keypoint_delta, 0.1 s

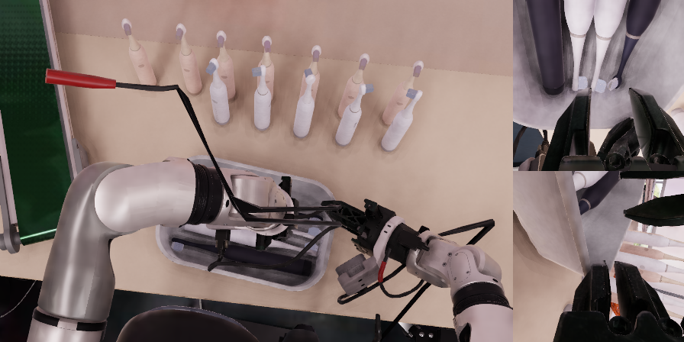R 101 896 204, -78 37 50, -31 -93 19, 6. L 42 892 185, 27 96 7, 8 -9 99, 26. Camera 972, 0 96 28, 100 0 0

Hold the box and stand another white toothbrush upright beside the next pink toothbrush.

R500502498504511496501504499 L507502502496502493490501503
